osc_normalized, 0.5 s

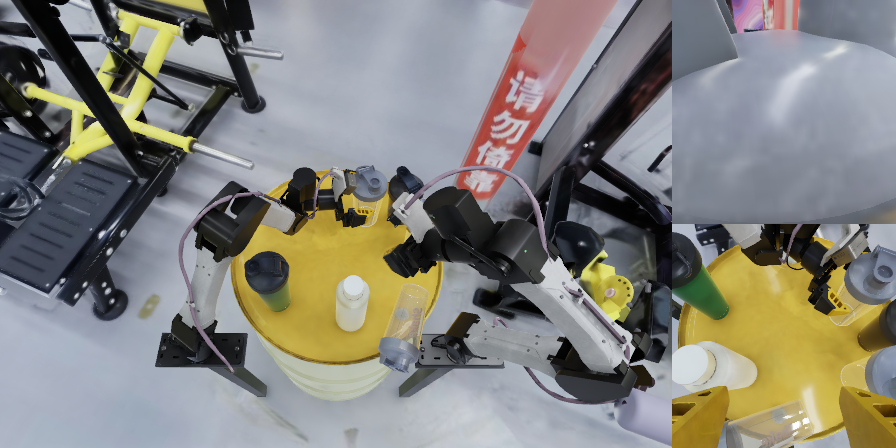R 142 -141 310, 42 51 -75, 77 -64 0, 66. L 378 -95 111, 15 -98 -9, -99 -15 1, 93. Camera -199 -17 986, 49 0 -87, 0 -100 0

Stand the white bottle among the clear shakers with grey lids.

[0.000, 0.000, 0.000, 0.000, 0.000, 0.000, -0.42, -0.020, 0.054, 0.003, 0.009, -0.010, -0.065, -1.00]
